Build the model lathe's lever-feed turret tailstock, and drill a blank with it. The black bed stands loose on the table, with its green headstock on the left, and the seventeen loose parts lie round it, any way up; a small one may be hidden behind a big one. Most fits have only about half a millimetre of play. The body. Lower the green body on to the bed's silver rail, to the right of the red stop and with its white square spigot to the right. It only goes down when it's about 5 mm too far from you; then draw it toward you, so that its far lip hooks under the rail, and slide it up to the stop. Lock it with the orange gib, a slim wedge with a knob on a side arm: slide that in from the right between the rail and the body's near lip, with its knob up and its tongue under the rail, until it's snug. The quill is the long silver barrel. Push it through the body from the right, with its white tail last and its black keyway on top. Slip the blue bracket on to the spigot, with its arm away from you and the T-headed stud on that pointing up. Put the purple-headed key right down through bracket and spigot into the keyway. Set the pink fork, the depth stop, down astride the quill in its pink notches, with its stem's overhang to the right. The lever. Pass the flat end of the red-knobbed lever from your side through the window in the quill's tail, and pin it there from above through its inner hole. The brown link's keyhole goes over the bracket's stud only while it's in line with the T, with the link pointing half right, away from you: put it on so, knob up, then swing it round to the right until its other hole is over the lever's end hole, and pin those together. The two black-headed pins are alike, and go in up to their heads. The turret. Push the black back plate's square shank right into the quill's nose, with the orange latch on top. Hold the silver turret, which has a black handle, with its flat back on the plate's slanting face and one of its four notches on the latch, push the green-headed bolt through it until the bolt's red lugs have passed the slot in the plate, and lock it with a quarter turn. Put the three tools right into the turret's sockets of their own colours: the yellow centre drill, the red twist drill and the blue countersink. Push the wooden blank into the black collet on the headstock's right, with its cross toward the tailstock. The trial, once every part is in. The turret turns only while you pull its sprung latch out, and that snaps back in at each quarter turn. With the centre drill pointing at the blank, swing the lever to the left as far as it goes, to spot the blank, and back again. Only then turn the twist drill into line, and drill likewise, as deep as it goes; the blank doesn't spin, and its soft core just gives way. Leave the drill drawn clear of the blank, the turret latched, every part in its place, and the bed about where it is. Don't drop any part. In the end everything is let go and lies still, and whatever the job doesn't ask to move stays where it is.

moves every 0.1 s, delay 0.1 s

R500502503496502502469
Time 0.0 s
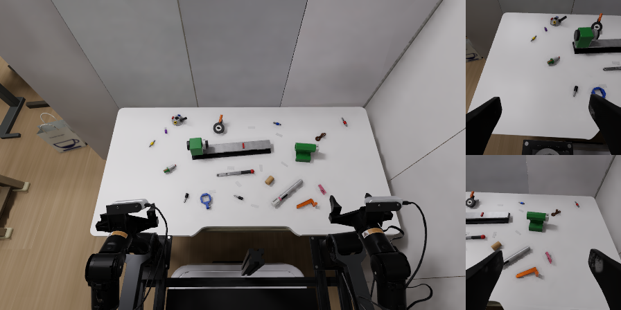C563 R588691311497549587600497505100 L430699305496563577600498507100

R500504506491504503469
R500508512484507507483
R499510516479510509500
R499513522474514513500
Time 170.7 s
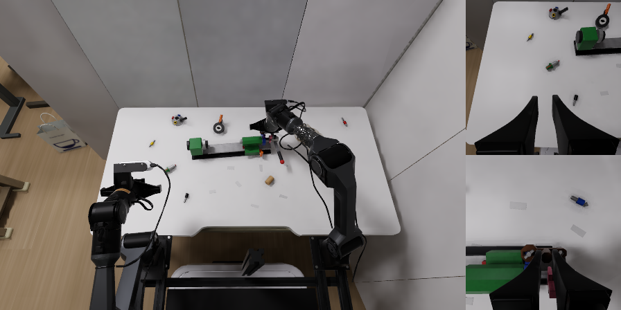C563 R538736397498594534600499509012 L430696324496577564600500506016

R500500499500501499508
hold
hold
hold
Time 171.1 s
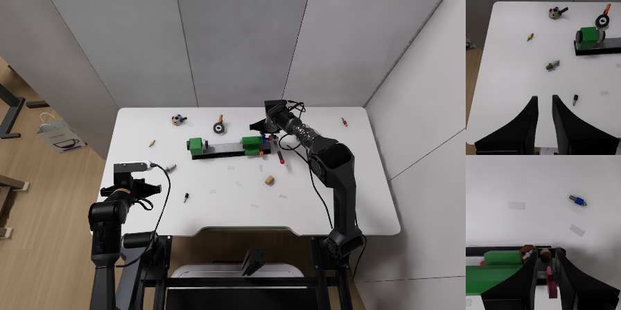C563 R539736397499594534600498509020 L430696324496577564600500506016

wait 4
R500490497 L504508502497502500530
R500481494 L509516503494505499530
R506471483499499500500 L516531505488509498518
R513465473498498499500 L522542507483511498500
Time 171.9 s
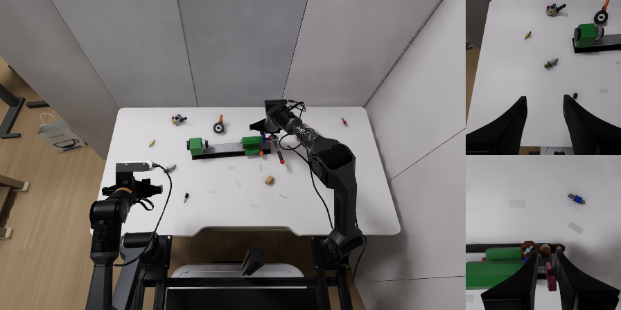C563 R539733396500594534600497508020 L432698325498579562600500503042

R525467456496497499500 L531555509476515498500
R535471444494496499500 L536562510471516499500
R542474438494496500500 L537567509469515501500
R545475438495496501500 L538568509468514502500
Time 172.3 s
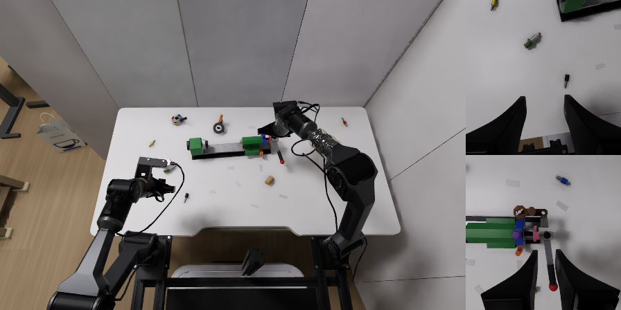C563 R545722384500595531599497511020 L439713327507591541599498488043

R546476438498497502500 L535561507473511502500
R545476438 L531552508478509502500
R544477438503500503500 L525540507485506502500
R544477438506501504500 L521533505489505502500
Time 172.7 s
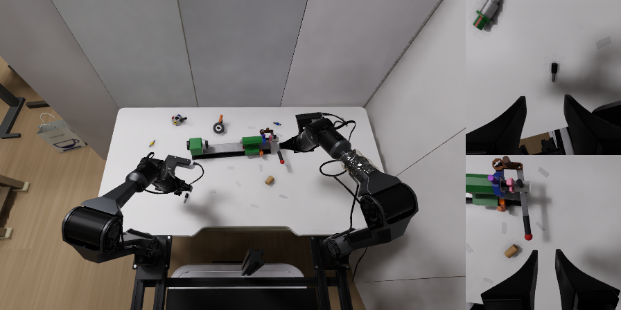C563 R562712360497596529599499514020 L451736330507600504596495474043

R544477439510504504500 L515524503493503501500
R543477439514506504500 L512517501495502500500
R538480445517508503500 L508510500497501500500
R533483452518509502500 L505505499
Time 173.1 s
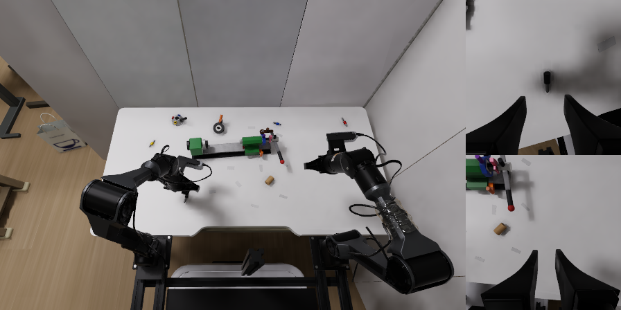C563 R578703340495591542600501509020 L455743332505600497595494470043

R526487463516509501500 L503503498
R520490471514508500500 L503502498
R513493481511506500500 L502502497
R509497487508504500500 L502502497
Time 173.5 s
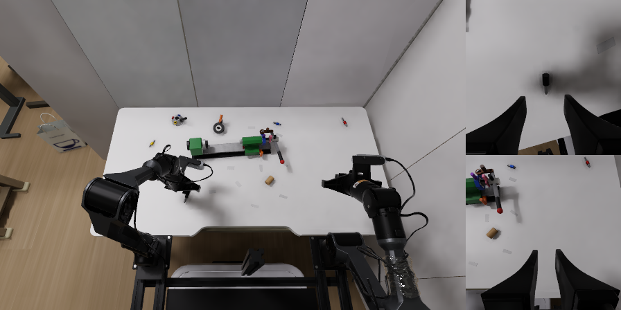C563 R586697328499581559600502499020 L455743332505600496595494470043

R504499493504502500500 L502502498
R500500497 L501501498
hold
hold
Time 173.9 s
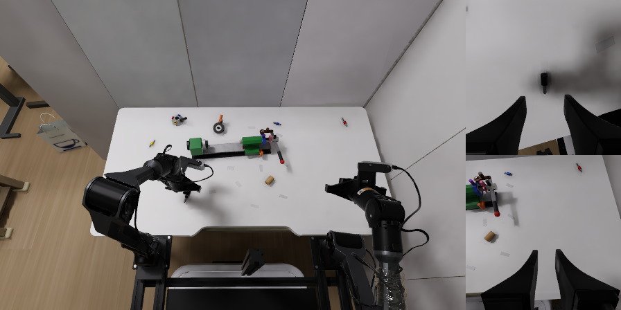C563 R589696325501577564600502495020 L456744332505600495595494470043

hold
hold
hold
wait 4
L501504500499500500484
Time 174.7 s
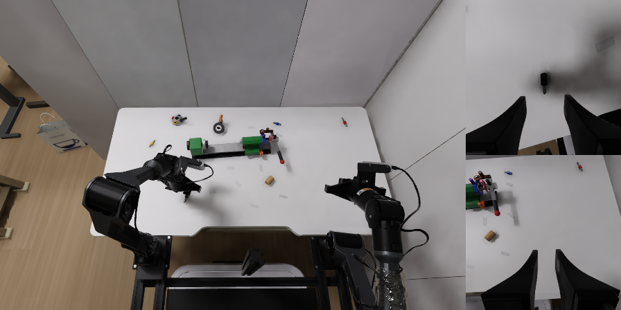C563 R588696325501577563600502495020 L456744332505600495595494470043

L501508501499499500484
L501515501499499500489
L502520502
L501524501
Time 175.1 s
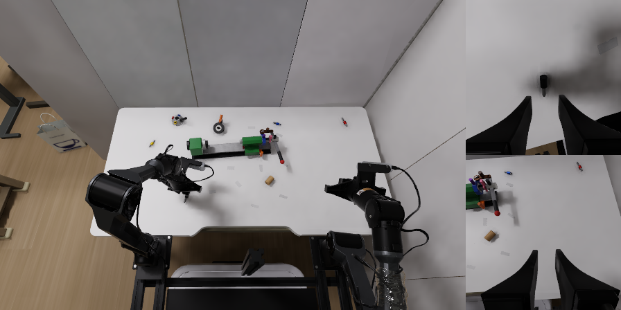C563 R588696325501577563600502495020 L456747332505600494596493471030

L500525499
L500522498
L500518498
L500513498
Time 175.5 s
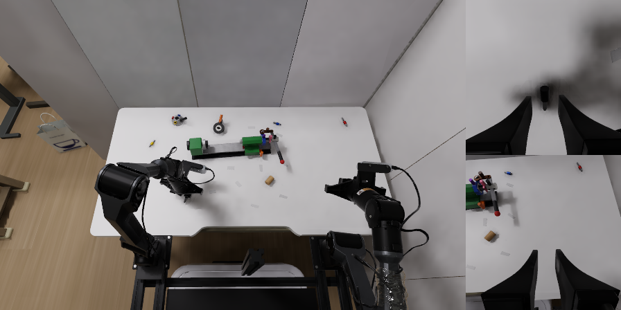C563 R588696325501577564600502495020 L456753332505600494596493472030

L500509498
L500506498
L499504498
L499502498
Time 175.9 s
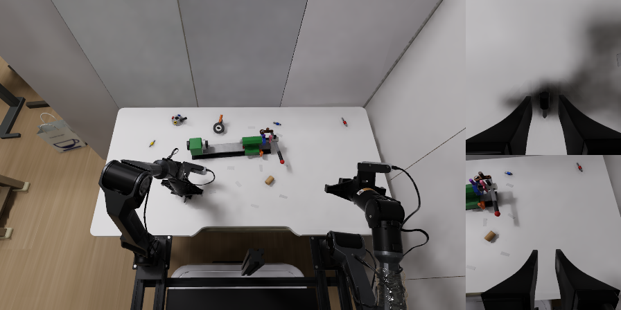C563 R588696325501577564600502495020 L457757332506600495596493472030

L499502498
L499502498
L499502498
L499501498
L499501498
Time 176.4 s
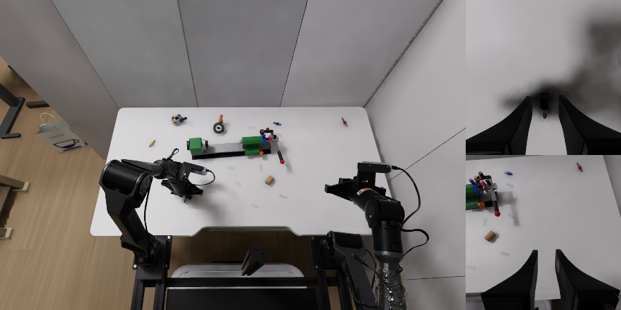C563 R588696325501577564600502495020 L457757332505600494596493472030

hold
hold
hold
L500500500500500500470
